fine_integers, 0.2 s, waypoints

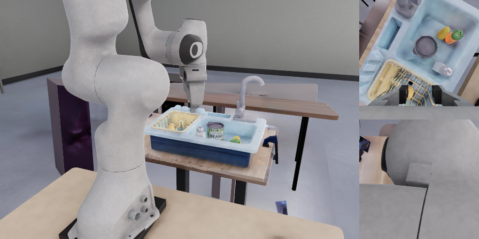R 373 -39 154, 0 1 -100, -87 -49 -1, 38. Camera -474 -352 467, 85 36 -37, 39 -92 -1
37345,-3900,15353,-26985,15800,50,3787

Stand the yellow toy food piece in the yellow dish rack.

37341,-7361,14533,-28260,13782,122,3935
